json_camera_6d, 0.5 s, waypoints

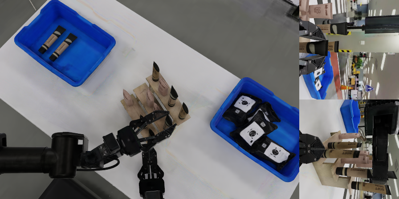R -3 163 965, -7 -88 47, 100 -7 3, 0. L 59 62 854, 88 -45 15, 47 84 -25, 37. Camera 1027, 0 -30 -96
{"right": {"position": [-0.003, 0.163, 0.965], "rotation": [-0.009, -0.468, -0.884, 0.997, -0.068, 0.026], "gripper": 0.000}, "left": {"position": [0.059, 0.062, 0.854], "rotation": [0.012, -0.293, -0.956, 0.475, 0.843, -0.252], "gripper": 0.037}}

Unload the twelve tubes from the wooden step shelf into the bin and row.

{"right": {"position": [-0.004, 0.168, 0.973], "rotation": [-0.006, -0.488, -0.873, 0.997, -0.066, 0.030], "gripper": 0.000}, "left": {"position": [0.059, 0.056, 0.840], "rotation": [0.005, -0.294, -0.956, 0.473, 0.843, -0.257], "gripper": 0.028}}
